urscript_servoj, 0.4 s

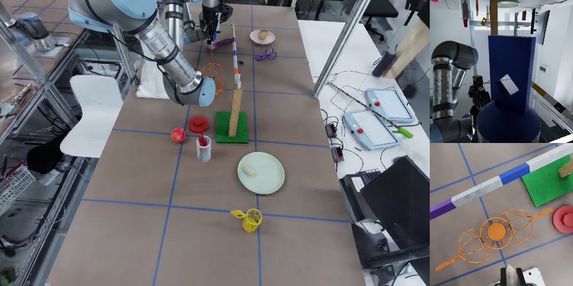R joints 30 -32 123 -140 110 89, 319 -56 359, 0 0 -100, -38 -93 0, 17. L joints -18 -102 -87 -233 -80 171, 323 191 326, 30 -89 34, 95 31 0, 65. Camera 406 -1129 996, -2 57 -82, 100 7 2
servoj([0.5152, -0.5583, 2.1411, -2.4453, 1.9116, 1.5591]) # right
rq_move(207) # right
servoj([-0.3195, -1.7842, -1.5232, -4.0680, -1.3911, 2.9860]) # left
rq_move(66) # left

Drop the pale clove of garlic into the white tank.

servoj([0.4763, -0.1638, 1.7541, -2.4422, 1.8861, 1.3864]) # right
rq_move(254) # right
rq_move(183) # left
